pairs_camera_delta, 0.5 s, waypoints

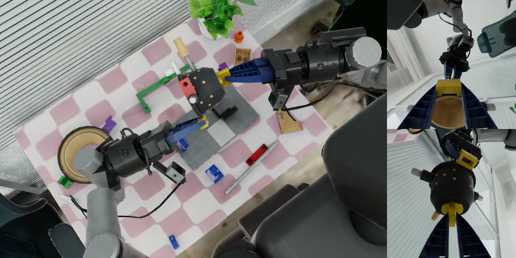R 81 -121 819, -99 16 -5, 14 63 -76, 11. L 15 -19 850, 89 -43 -16, 6 -24 97, 38. Camera 1120, 0 -25 -97

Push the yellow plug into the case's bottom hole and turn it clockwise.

R: position x=+2 y=+5 z=-3 rotation rx=-24.5 ry=+11.6 rz=+4.6 grip=-11 | L: rotation rx=+0.0 ry=+0.1 rz=+0.2 grip=-38
